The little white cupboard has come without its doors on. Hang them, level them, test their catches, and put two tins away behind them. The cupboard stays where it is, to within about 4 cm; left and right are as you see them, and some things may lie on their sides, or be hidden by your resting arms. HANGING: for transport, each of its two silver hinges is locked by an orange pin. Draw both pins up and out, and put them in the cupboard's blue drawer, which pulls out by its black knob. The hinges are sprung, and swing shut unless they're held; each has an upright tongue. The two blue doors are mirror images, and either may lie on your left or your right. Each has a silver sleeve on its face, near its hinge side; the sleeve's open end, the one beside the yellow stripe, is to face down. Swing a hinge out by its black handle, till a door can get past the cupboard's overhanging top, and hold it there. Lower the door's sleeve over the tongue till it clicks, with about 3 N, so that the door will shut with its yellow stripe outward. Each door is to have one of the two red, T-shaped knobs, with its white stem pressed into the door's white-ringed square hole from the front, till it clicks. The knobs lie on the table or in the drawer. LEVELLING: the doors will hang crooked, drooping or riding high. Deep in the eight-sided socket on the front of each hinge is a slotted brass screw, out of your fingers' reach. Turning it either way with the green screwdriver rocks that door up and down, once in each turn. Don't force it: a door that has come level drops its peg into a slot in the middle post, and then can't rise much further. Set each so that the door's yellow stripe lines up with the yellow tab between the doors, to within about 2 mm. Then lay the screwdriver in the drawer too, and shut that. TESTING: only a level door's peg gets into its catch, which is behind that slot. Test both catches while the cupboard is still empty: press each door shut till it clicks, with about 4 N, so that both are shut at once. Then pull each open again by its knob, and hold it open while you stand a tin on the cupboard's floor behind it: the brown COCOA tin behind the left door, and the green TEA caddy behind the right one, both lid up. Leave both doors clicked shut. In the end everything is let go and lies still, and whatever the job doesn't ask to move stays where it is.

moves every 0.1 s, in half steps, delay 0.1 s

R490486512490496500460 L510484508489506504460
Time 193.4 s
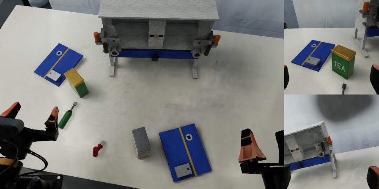C562 R573613290495497600594534506100 L432631313509523597599505490100

R480474524480490500460 L519468515479510508460
R462460550467484498460 L535444536470522514460
R451456568459482497479 L548430554464530517462
R442464586457482496492 L560434572466532512475
R460482562471490495500 L545454559479528506491
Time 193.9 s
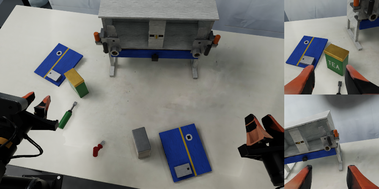C562 R566606300485519597594533508046 L438622320518545588596511475029

R458490569471492495500 L551460568478532504500
R448500585468494492500 L559462589478538502500
R438502605463494488500 L569460611480544500500
R437514611467496486500 L569468624485544497500
R437524611472498483500 L568478626489544494500
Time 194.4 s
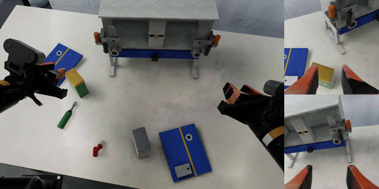C562 R555605318482542589595531505046 L450616339538559571585508448028

R434536606474500482500 L560490619495540493500
R431544604478502482500 L555496612498536490500
R430550598483502483500 L543500590501528492500
R430556596485502482500 L533500569503522491500
R429564588489502482500 L522498545503514491500
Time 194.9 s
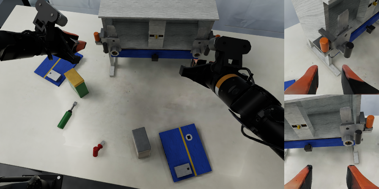C562 R540615340488559580598520500046 L460618361555560558570503429028

R428568584491504481500 L518496531503510493500
R426574576495504483500 L511492518501506494500
R428578572497504482500 L508490511
R432576563497504484500 L505490505
R437572554499502484500 L505492503
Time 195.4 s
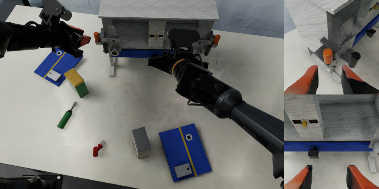C562 R524632356496564577600509498046 L462618364559559556567503426028

R453558541502502487500 L503492504
R463546529502502489500 L503492504
R477530520503502491500 L503492504
R486518515503502493500 L502496502
R494508509
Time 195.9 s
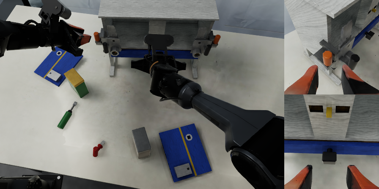C562 R516642362499564577600503498046 L462617365560558556567501426028

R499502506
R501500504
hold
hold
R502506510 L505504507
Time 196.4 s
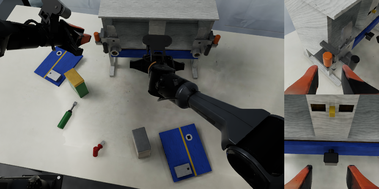C562 R515642362500564577600503498046 L462617365560558556568501426028

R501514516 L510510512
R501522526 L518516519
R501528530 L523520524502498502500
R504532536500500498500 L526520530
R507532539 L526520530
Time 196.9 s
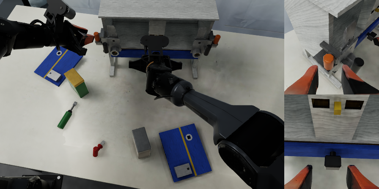C562 R515647366502564577600500497046 L465621368560558555568500426028

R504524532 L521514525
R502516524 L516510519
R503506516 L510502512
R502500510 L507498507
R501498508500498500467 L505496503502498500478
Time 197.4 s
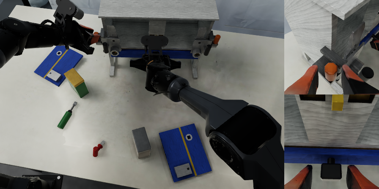C562 R515651370502564577600500497046 L467624371559558555568500427028

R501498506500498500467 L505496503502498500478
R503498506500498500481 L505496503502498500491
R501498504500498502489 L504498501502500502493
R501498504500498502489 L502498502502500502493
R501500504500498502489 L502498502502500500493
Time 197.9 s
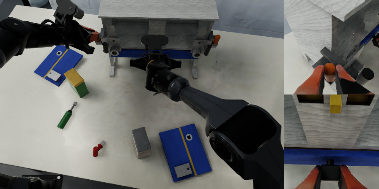C562 R516651370503564577600500497024 L467624372559558556568501427014

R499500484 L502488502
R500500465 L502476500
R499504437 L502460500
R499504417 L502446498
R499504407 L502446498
